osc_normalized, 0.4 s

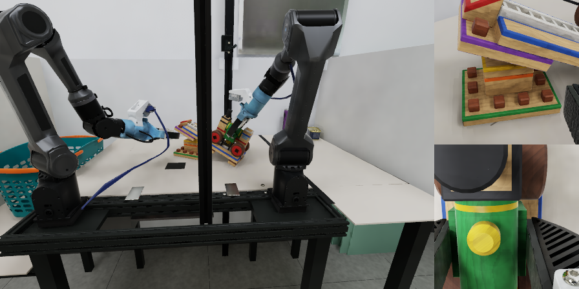R 268 -184 122, 31 50 -81, 86 -51 1, 45. L 273 65 119, 73 -63 -28, -65 -76 0, 94. Camera -494 -54 318, 95 -8 -31, -9 -100 0

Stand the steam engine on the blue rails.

[0.032, 0.054, 0.032, 0.009, -0.008, 0.000, 1.00, 0.000, 0.000, 0.000, 0.000, 0.000, 0.000, -1.00]
